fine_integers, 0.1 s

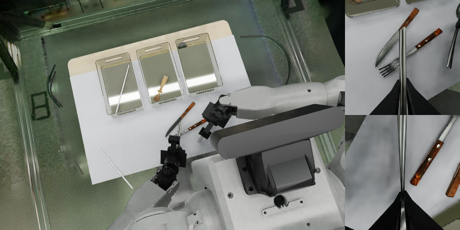R 281 -64 51, -6 5 -100, 75 66 -1, 5. L 212 115 52, 55 -33 -77, -39 -91 11, 11. Camera 144 148 1124, 19 -5 -98, -26 -97 0
28063,-6359,5069,-12678,-27874,-333,547,21210,11485,5159,27065,-4989,9278,1109

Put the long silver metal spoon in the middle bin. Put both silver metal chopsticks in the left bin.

30520,-5081,8571,-12503,-27968,-465,0,25161,13453,8030,26900,-5094,9602,0
